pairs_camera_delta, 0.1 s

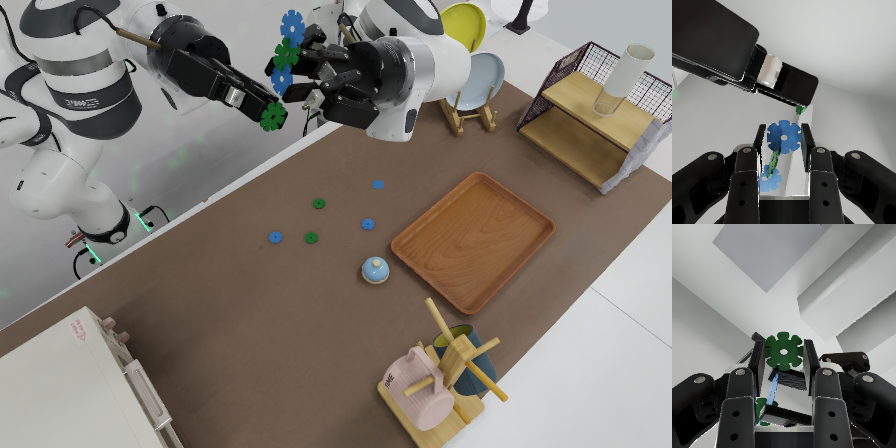R -74 -118 463, 69 56 -45, 54 1 84, 32. L -50 -147 444, -67 28 -69, 54 82 -19, 32. Camera 957, -1 -55 -83

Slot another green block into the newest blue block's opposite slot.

R: rotation rx=-0.1 ry=+0.0 rz=+0.0 grip=-31 | L: position x=-1 y=+4 z=-1 rotation rx=-1.0 ry=-0.2 rz=-0.2 grip=-32
